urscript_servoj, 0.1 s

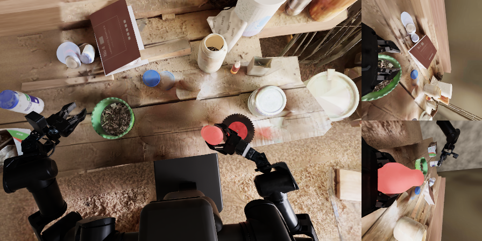R joints 48 -29 -17 -155 -18 33 40, 271 -144 187, 54 75 -38, 81 -59 0, 72. L joints 16 45 34 -125 29 56 -49, 432 396 222, 70 -47 -53, -56 -83 0, 46. Camera 287 -45 940, 7 3 -100, -10 -99 -4
servoj([0.8371, -0.4997, -0.2993, -2.7109, -0.3163, 0.5697, 0.6975]) # right
rq_move(82) # right
servoj([0.2731, 0.7866, 0.5963, -2.1824, 0.5039, 0.9810, -0.8466]) # left
rq_move(144) # left

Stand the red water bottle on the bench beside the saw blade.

servoj([0.8019, -0.5200, -0.2305, -2.7122, -0.2986, 0.5782, 0.6740]) # right
rq_move(179) # right
rq_move(145) # left
